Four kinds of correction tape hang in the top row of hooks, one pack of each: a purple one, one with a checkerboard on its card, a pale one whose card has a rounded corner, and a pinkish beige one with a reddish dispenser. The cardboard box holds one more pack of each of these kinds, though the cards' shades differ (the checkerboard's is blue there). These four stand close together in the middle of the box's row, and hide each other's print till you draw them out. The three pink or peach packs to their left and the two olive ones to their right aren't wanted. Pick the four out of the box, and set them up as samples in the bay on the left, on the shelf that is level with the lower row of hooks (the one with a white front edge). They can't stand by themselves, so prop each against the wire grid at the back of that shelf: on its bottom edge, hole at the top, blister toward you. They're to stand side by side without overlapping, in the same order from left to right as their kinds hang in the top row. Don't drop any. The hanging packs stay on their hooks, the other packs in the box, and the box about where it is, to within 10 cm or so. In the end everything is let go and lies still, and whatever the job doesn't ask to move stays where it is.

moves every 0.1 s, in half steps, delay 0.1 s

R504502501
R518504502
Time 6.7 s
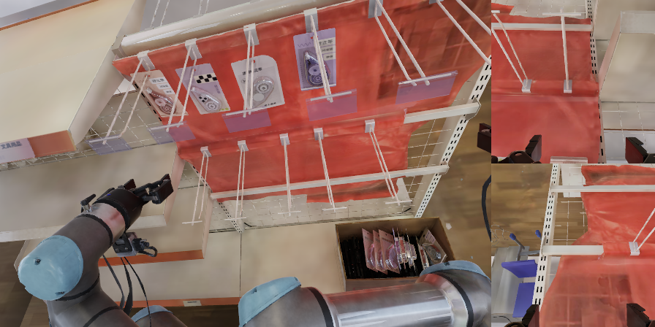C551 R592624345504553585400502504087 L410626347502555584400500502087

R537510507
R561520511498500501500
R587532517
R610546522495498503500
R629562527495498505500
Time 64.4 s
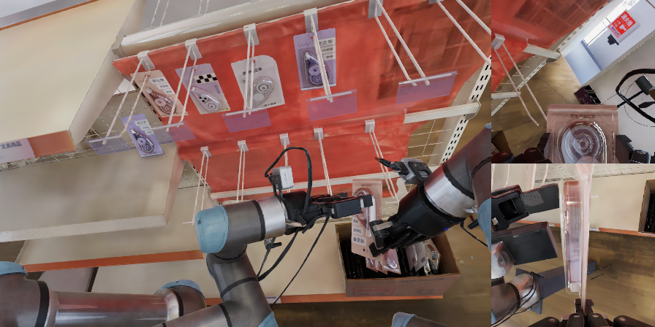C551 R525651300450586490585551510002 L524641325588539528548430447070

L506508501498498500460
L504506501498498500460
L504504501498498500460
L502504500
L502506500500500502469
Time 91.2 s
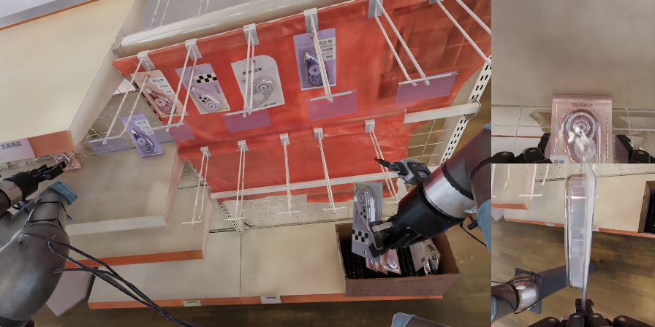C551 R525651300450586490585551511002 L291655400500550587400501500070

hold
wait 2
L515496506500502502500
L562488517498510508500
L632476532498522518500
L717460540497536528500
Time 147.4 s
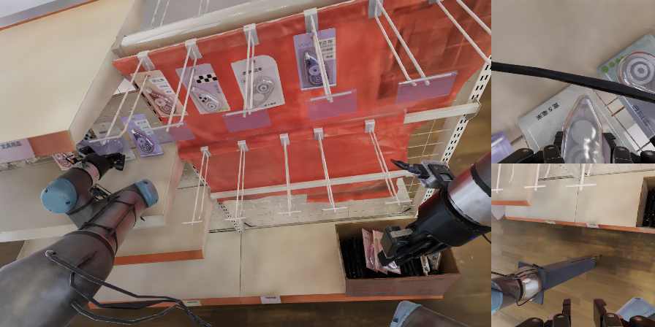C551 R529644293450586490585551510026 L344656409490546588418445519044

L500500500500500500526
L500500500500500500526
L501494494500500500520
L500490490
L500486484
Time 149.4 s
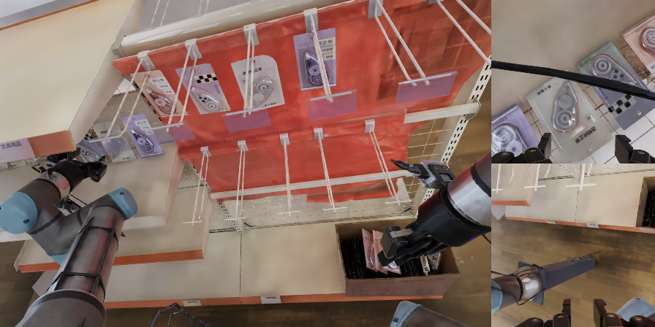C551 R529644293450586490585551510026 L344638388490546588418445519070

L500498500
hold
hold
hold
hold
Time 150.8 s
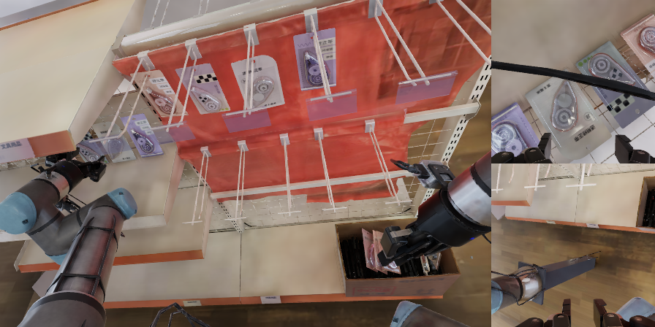C551 R529644293450586490585551510026 L344637388490545588418445519070

done
